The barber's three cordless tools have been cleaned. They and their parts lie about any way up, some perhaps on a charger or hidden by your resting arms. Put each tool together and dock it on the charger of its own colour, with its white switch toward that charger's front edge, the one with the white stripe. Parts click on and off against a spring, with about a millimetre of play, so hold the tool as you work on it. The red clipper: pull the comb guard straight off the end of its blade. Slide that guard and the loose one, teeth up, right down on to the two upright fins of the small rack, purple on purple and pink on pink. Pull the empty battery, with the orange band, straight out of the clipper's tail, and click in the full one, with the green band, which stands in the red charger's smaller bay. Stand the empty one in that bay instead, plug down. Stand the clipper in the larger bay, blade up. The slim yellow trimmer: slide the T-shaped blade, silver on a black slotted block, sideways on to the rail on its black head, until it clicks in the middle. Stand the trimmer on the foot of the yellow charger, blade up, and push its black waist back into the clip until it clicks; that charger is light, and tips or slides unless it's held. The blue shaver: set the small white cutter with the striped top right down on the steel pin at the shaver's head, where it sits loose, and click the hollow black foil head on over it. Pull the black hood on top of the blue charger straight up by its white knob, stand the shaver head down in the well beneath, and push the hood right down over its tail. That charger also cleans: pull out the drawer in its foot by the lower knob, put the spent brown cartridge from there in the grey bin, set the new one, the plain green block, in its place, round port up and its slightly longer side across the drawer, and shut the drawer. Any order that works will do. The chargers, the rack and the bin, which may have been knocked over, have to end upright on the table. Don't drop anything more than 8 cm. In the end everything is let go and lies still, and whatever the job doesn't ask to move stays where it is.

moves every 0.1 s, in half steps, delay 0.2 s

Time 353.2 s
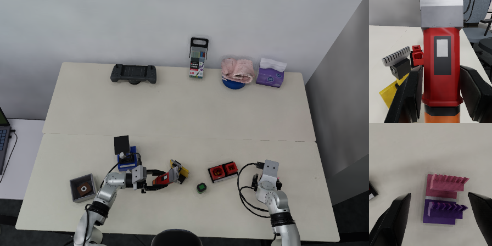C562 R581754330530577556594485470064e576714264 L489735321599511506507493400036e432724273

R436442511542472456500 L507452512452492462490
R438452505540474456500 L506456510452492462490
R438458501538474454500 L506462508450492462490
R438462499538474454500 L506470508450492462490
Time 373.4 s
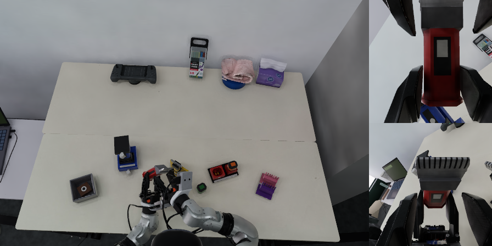C562 R484726323442530576571563530049e551731278 L477732326508450586571563530036e447746252

R490502508502500504500
R483502519502502506500
R489504521502504504500
R491504520
R491502520
R489502521
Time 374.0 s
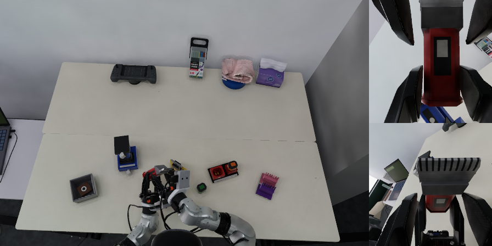C562 R482727325441528576570565530049e550732278 L477732326508450586571563530036e447746252

R493502514
R493502514
R491500514
R491500516e482506501
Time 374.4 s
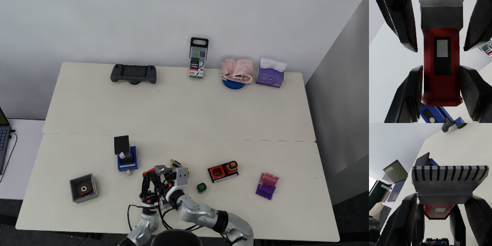C562 R481728327442528576570564530049e548732279 L477732326508450586571563530036e447746252

R493500514e484506499
R499496512
R502496508
R502496504500502502460
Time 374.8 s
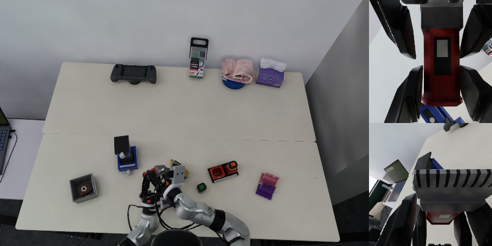C562 R479729329441528576570565531049e546732279 L477732326508450586571563530036e447746252

R502496504500502502460
R502496504500502502461
R502496504500502500461
R502496504500502500461
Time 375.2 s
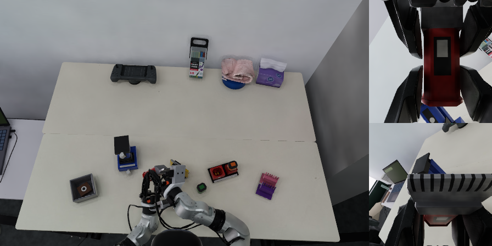C562 R479729329442528576570564530040e546732279 L477732326508450586571563530036e447746252

R502496504
R502496504
R502498504
R502498504
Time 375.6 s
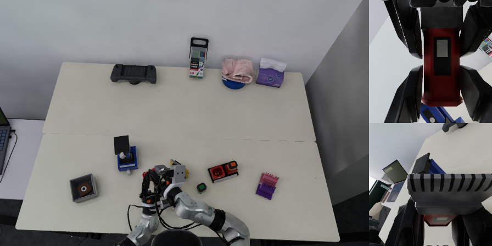C562 R479729329442528576570564530040e545732279 L477732326508450586571563530036e447746252

R502496504
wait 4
L500500500500500500515
L500500500500500500515
L500500500500500500513
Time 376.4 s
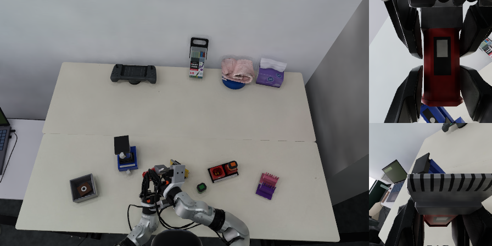C562 R479729329442528576571564530040e545732279 L477732326508450586571563531037e447746252

R494510490
R494510490
R494508492
R496506494
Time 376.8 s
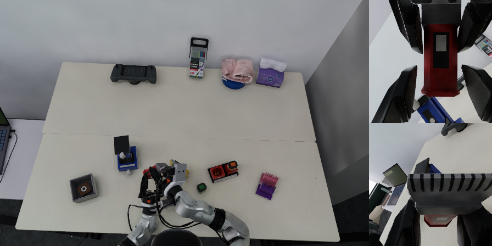C562 R480727331443527578570565529040e545732280 L477731326508449586571563530049e447746252

R498504496 L497510486
L497520470
L498524462
L500518462
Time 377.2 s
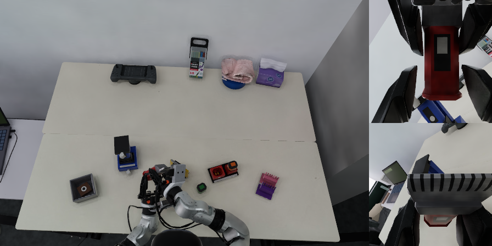C562 R479729330442528577570564530040e545732279 L476733324507450586571563531049e447746251

R517478513506502504490 L513506477505506514500
R533458526508502508490 L526498493505510528500
R570442531516506509490 L538492502510516542500
R593434523522508509490 L542490506510518550500
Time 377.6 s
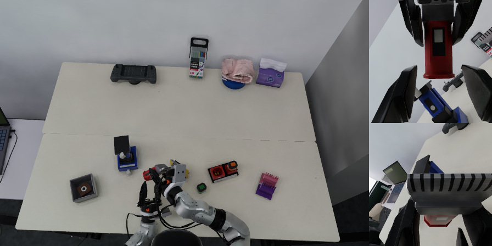C562 R480727331442526577570564531040e547732279 L477736319511450586569566530049e445745248

R610446507526508501490 L542494506511520556500
R614454494528508493490e575492446 L542496506511518556500
R615468480525506481490e579486432 L540496504513520555500
R617474474525504473490 L538496504513520555500
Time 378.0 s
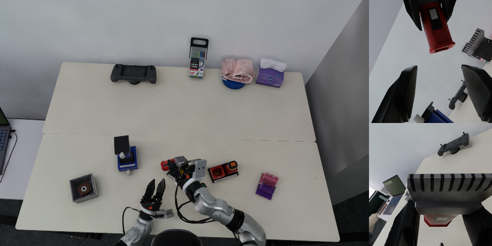C562 R501719334448515584573559535040e561728273 L484735320539453579546584528049e440742252

R621484468522504463490 L534498506513518555500
R610496457516500461490 L536498506513518553500
R594506453510498463490 L534500506513518555500
R580508454509496470490 L532502504511520556500
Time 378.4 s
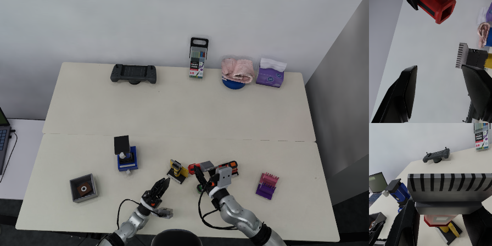C562 R520719329453517586583540538040e573722260 L490734321560462571522593530049e435738257

R558500465509498480490 L532504504511518556500
R543494476511500483490 L532504504511518554500
R522484493512500491490e501500476 L530504505513518553500
R514486501508502496490e500506490 L528506507513518555500
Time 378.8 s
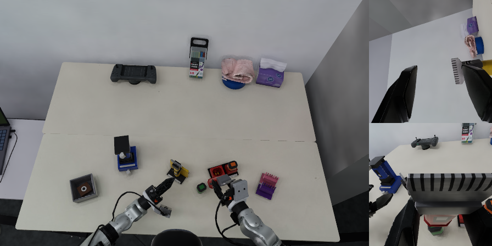C562 R533725320454525585588525540040e580713244 L496735322578482560494593535049e432732263

R508490506 L526510507513518555500
R508496504 L526510507513518555500
R508498506 L524512505511518556500
R508498506 L522514505511516556500
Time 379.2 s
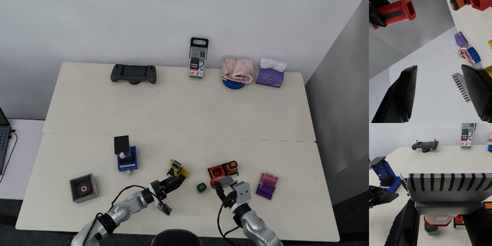C562 R534723319454523586588522542040e580713242 L502737322587506549469584545049e431725269

R508498504 L522514505511516556500
R508500504 L520516507513516555500
R506500502 L520520507511516556495
L518524507511514556495
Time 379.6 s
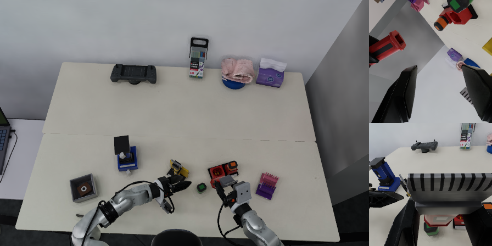C562 R534722320455522586589521541040e580713242 L507740321585536538448563558049e433718278

L518524507513514555500
L516528507513514555500
L516532507513514555500
L514536507513514555500
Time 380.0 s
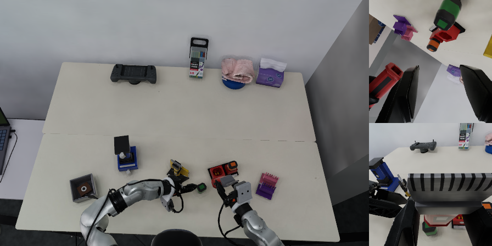C562 R535723320455523587589521541040e580713241 L512744321575558532439542567045e439713285

L514542505513514555500
L512548503513512555500
L510550502510510548500
L504544506510506538500
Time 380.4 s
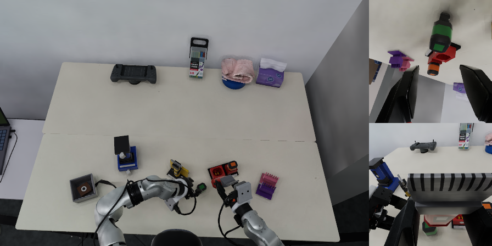C562 R535723320455523587589521541040e580713241 L517753318553580528440512579045e452709292

L500522510507502520500
L499502516506498508500
L499488518506496500500
L501486516506496498500
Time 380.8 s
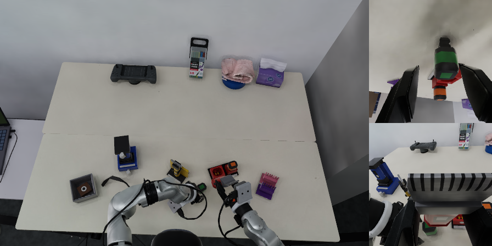C562 R535723320455523586589521541040e580713241 L517760317540587528443500582045e459709294

L503484514504496498500
L505484514504496498500
L503486512
L504492504
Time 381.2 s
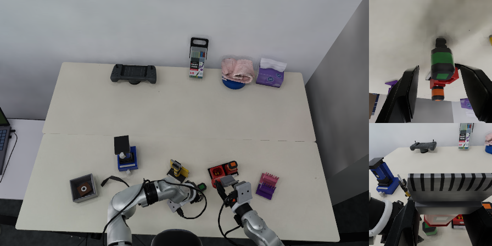C562 R535723320455523587589521541040e580713241 L517760318540587529442499581045e459709294

L502494502
hold
hold
hold
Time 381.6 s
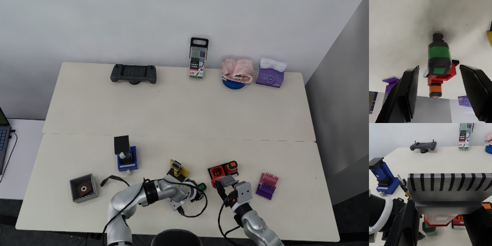C562 R535723320455523587589521541040e580713241 L517758319540586531441499581045e460709294

hold
L504506506502506500500
L510512510502512498500
L513520513504512500500
L509522512504508502500
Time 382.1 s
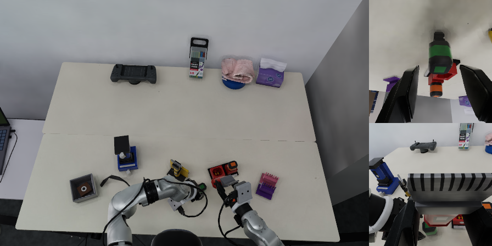C562 R535723320455523587589521541040e580713241 L518759319542586529443500582045e460709294

L508520510502506502500
L504514506
L502514508
L504514506
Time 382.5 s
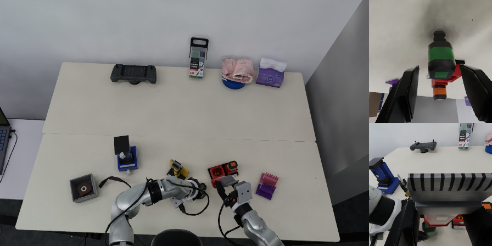C562 R535723320455523587589521541040e580713241 L520762321543586528447499585045e463709294

L506518506
L504520506
L500516504
L498512500
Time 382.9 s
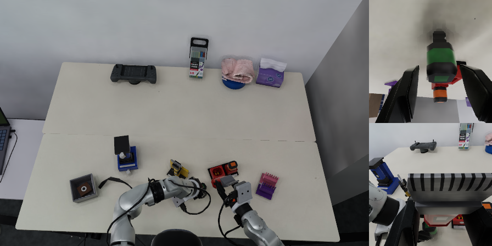C562 R535723320455523587589521541040e580713241 L521763322543586528447499585045e464710294

L498510498
L498508498500500500460
L498508498500500500460
L498508498500500502470
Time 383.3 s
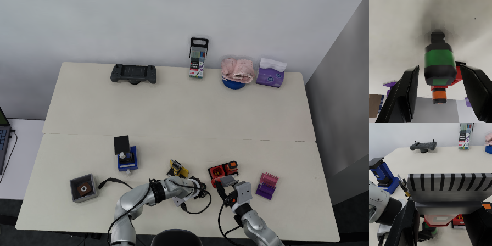C562 R535723320455523587589521541040e580713241 L521764322543585529447498585038e465710294

L498508496500500502471
L498508496500500502471
L498506496
L498506496
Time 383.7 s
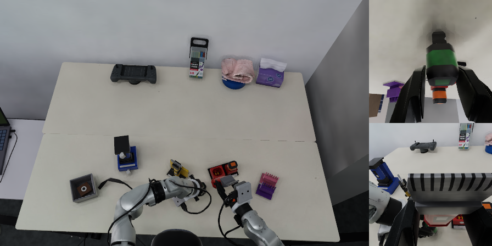C562 R535723320455523587589521541040e580713241 L522764322544585529447498585030e465710294

L498506496
L498506496
L498506496
L498506496
L498506496
L498506496
L498506496
L498506496
L498506498
L498506496
L498506496
L498506496
R498500500503492512490 L498488498
R494498498507486524490 L500468500500500500490
R494498498510480538490 L482448499490494490490
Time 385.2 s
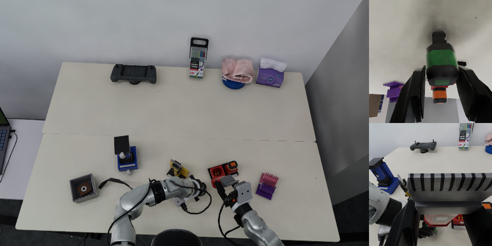C562 R535723320454522586588522541040e580714241 L522764322543585530447498585030e464710294

R490500496512474543490 L470428501481490479490
R492504496512472547490 L462424496468486470490
R490502494512472547490 L462426492462484464490
R490502494512472547490 L466434494458482460490
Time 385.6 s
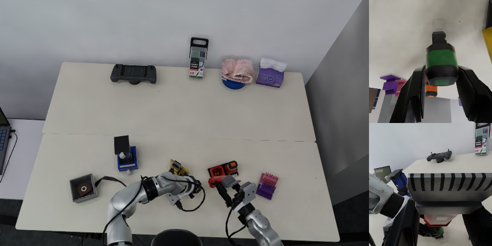C562 R534722319441505581576538553040e578720240 L515758323545586525442506581030e459707294

R488502493512472547490 L474442491456482460490
R490502494510476540490 L478452493456482460490
R490502492508480534490 L476454495456480460490
R492500494505486520490 L478458497456478460490
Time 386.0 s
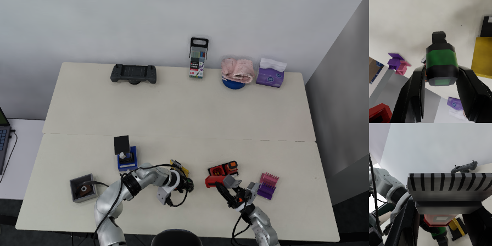C562 R533722319431477569551552568040e573729242 L507748321562578509437542566030e449705292

R494498496501492512490 L482460499456478458490
R494496496500496506490 L484464499456478458490
R494494496 L484464501458478460490
R494494496 L486466501458478460490
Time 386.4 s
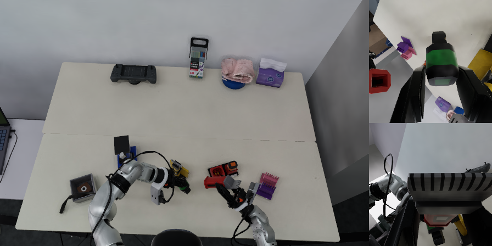C562 R533723319430471565545554572040e572731243 L503745320575567499441567545030e445706290

R494494496 L488466503458476458490
R494494498 L490468502456476458490
R494496498 L492468502458476458490
R496498498 L496470504458476458490
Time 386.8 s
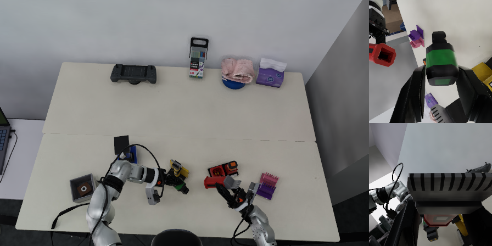C562 R532723319430470565544554572040e572732243 L500743320587549495452586516030e444709289

L498470504458478458490
L502470506458476458490
L502474504458476460490
L508476504458476460490
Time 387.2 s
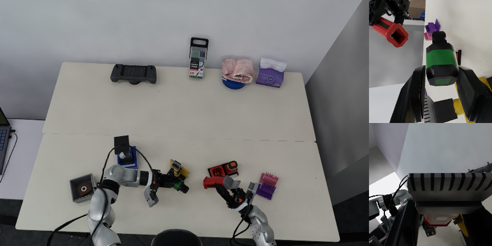C562 R532722318430470564543555572040e571732243 L499741319596528498472595486030e443714287

L510476506458476460490
L516478507458476458490
L522480507458476460490
L534482506458476460490
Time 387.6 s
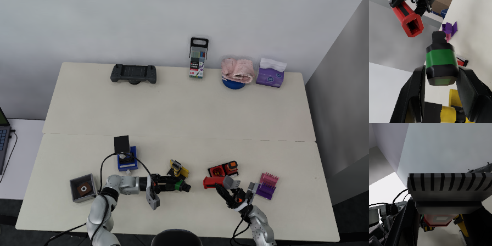C562 R532722318430470564543555572040e571732243 L500740319599508507495591458030e442720284

L544484504456476462490
L548486506462480468490
L550486506471484473490
L532488506485490483490
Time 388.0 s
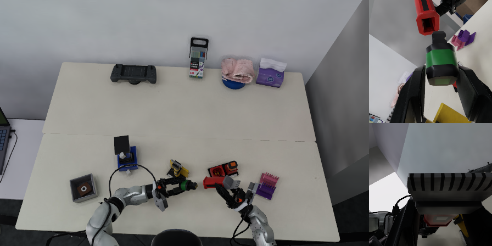C562 R532722318430470564542555572040e571732243 L507740318597491521520575437030e441725281

L512490505494494490490
L498490506498496496490
L498490504
L500490502
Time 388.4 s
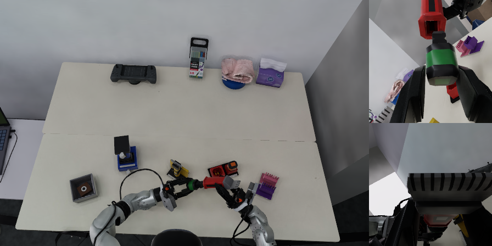C562 R532722318430470564542555572040e571732243 L512739318595486527529567432030e443727280

L500490502
L498492502
L498494502
L498496502
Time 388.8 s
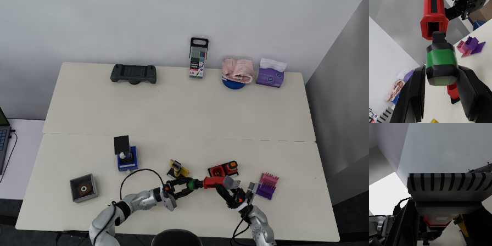C562 R532722318430470564542555572040e571732243 L512739318595485528530566432030e442727280

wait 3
L502496502502500500490
L502494502504500502490
L502492502504502504490
L504490502506502506490
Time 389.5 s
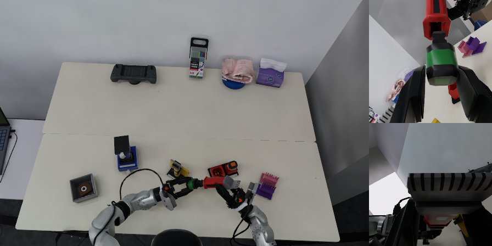C562 R532722318430470564542555572040e571732243 L512738319595485528531566432030e442727280

L508492500504502504490
L512492499
L514494499
L516492497
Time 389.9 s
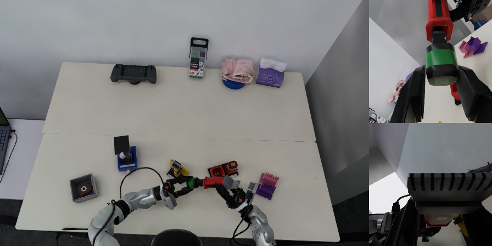C562 R532722318430470564542555572040e571732243 L513736319595486527530568433030e442726281

L512494499
L508496500
hold
hold
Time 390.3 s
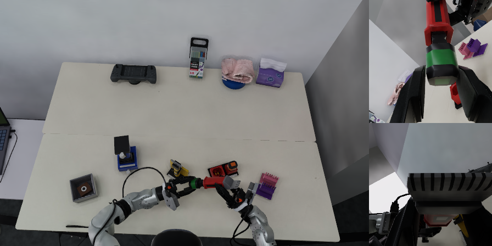C562 R532722318430470564542555572040e571732243 L514736319595486527529568433030e442725281

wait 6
L506496498
L512492497
L518488497498500502490
L520486497
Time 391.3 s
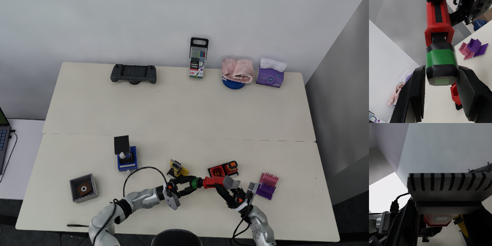C562 R532722318430469564542555572040e571732243 L515735319595486527529569433030e442725282

L520488497
L520488495498498502490
L512492497
L506494498
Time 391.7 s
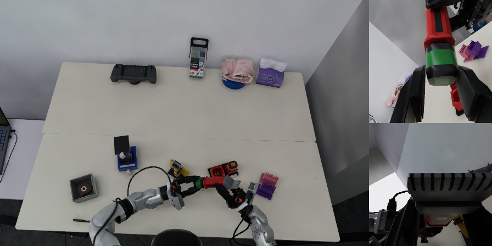C562 R532722318430469565543554572040e571732243 L519733318595488527528569433030e442724282

L504496498
L504498498
L504498498
L504498498
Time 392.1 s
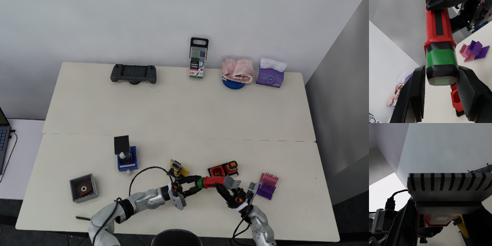C562 R532722318430469565543554572040e571732243 L519733318595489528528568433030e442724282

L504498498
hold
L502498498502500500515
L500498498502500500515
L500498498502502498512
R506492504 L496504502
R506494504 L496506502
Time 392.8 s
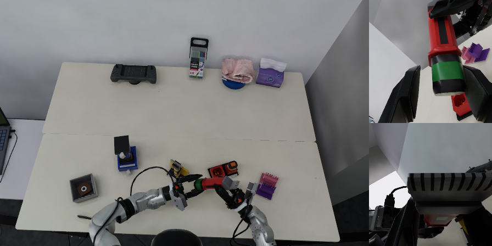C562 R531723318429471564541556572040e571732243 L520732318595487527528569433043e443724283

R504494502 L496506500
R504496502 L498504500
L480506497
L464508494498498502500
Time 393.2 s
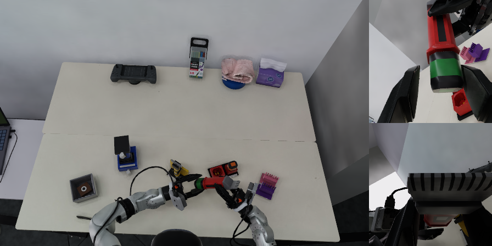C562 R532722318430470564542555572040e571732243 L520732318595487527528569433043e442724283

L457506488
L465502484
R503506512495506486490 L479500489
R505512524491510474490 L492498492
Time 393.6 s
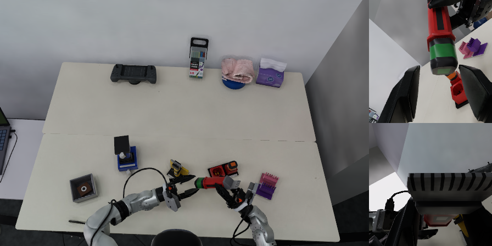C562 R532722318430469564542555572040e572731243 L514733317595489529528569433043e439723280

R504516534486514461490
R504520540484518453490
R506522544481520449490
R508524544481520447490
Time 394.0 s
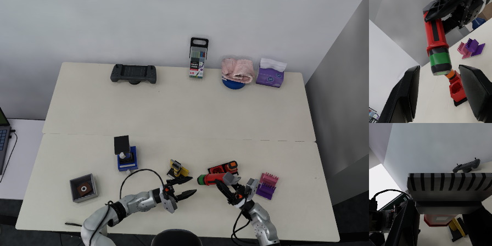C562 R533724324431489572559550564040e574727246 L512733316595489528528569433043e437723279

R508532544479520447490
R508536542479520447490
R510542544479522447490
R512548541477522447490
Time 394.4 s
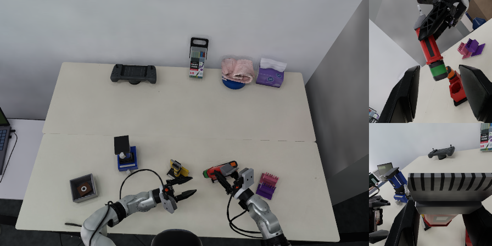C562 R534727332441517579579533552040e577721253 L512733316595488528528569433043e437723279

R516562541475522445490
R522568543477524445490
R522574535480522453490
R521576525482518461490
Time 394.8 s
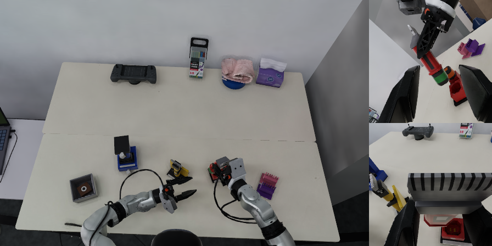C562 R534734339459541582591512540040e575718262 L512733316595488528528569433043e437723279

R521548515491512476490
R516522509497506486490
R510504508502504494490
R508500506
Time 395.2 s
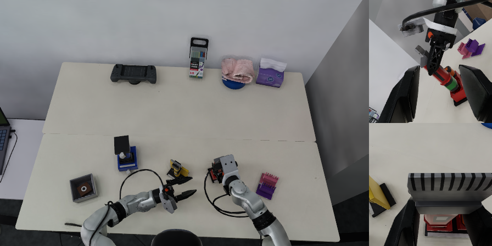C562 R536743342471553580594501534040e572719268 L512733316595488528528569433043e437723279

R506496506
R506496506
R506496506
R502496504
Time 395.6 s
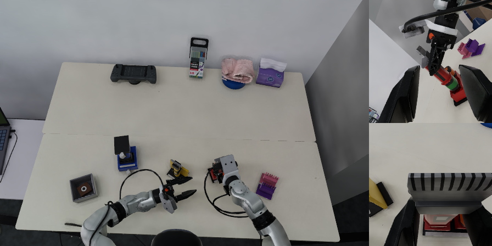C562 R536744342472553580594500533040e572719268 L512733316595488528528569433043e437723279

hold
hold
hold
hold
